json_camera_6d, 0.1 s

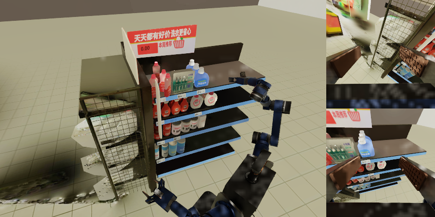R 508 -214 1230, -9 -26 96, 99 -7 8, 75. L -82 427 962, -66 -15 73, 60 -70 40, 75. Base. Head 0 2. Camera 847, 0 -78 -63
{"right": {"position": [0.508, -0.214, 1.230], "rotation": [-0.044, -0.962, -0.269, 0.995, -0.067, 0.076], "gripper": 0.075}, "left": {"position": [-0.082, 0.427, 0.962], "rotation": [-0.449, -0.701, -0.555, 0.599, -0.697, 0.395], "gripper": 0.075}, "base": [0.000, 0.000, 0.000], "head": [0.000, 0.041]}

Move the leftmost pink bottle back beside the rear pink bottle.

{"right": {"position": [0.509, -0.213, 1.230], "rotation": [-0.044, -0.962, -0.268, 0.995, -0.066, 0.074], "gripper": 0.075}, "left": {"position": [-0.082, 0.427, 0.962], "rotation": [-0.450, -0.700, -0.555, 0.599, -0.697, 0.394], "gripper": 0.075}, "base": [0.009, 0.005, 0.006], "head": [0.000, 0.041]}
